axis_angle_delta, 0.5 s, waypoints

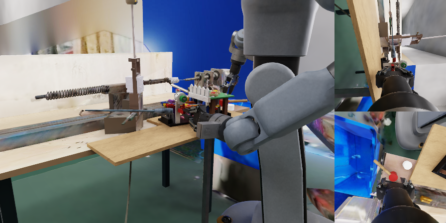R 253 -399 55, 26 -5 -96, 17 99 0, 68. L 287 87 74, 82 -58 -1, -3 -7 100, 14. Camera -71 926 307, 44 -86 -25, -89 -45 0

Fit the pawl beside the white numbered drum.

right position: 0.0 0.0 0.0; gripper: 6.8
left position: 0.2 0.0 0.1; rotation: 0.04 -0.20 0.98 0.2; gripper: 2.8
